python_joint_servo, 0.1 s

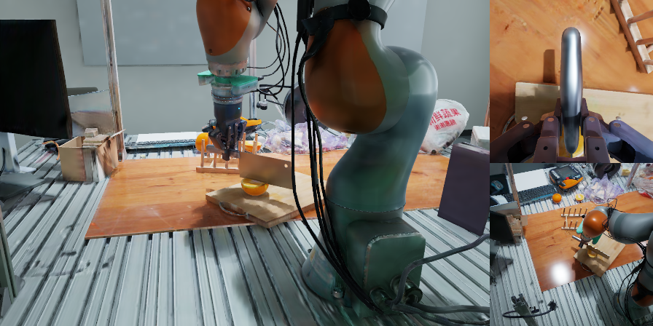R joints 18 18 9 -113 -15 40 -3, 452 175 113, 20 -3 -98, 64 -75 15, 21. Camera -584 314 407, 94 -17 -29, -18 -98 0
arm.servo_j([0.308, 0.314, 0.165, -1.973, -0.262, 0.705, -0.044])
arm.gripper.move(0.021)

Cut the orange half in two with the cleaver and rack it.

arm.servo_j([0.304, 0.305, 0.166, -1.980, -0.253, 0.701, -0.053])
arm.gripper.move(0.000)
